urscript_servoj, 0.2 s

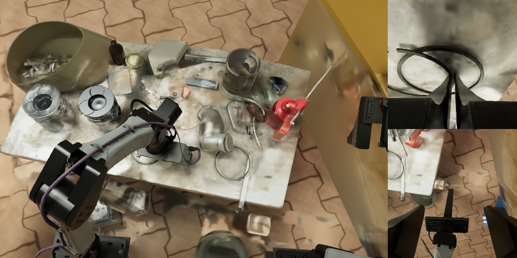R joints -10 86 109 -88 -6 -9, 274 -344 305, 44 4 -90, 2 -100 -3, 87. L joints -29 110 68 -49 0 71, 295 185 13, -1 1 -100, -98 18 1, 5. Camera 45 36 888, 36 1 -93, 7 -100 2
servoj([-0.1784, 1.4979, 1.9030, -1.5325, -0.1111, -0.1623]) # right
rq_move(0) # right
servoj([-0.5031, 1.9114, 1.1888, -0.8585, 0.0010, 1.2469]) # left
rq_move(242) # left

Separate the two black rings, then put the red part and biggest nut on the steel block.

servoj([-0.4987, 1.8864, 1.2213, -0.9174, 0.0015, 1.2516]) # left
rq_move(255) # left
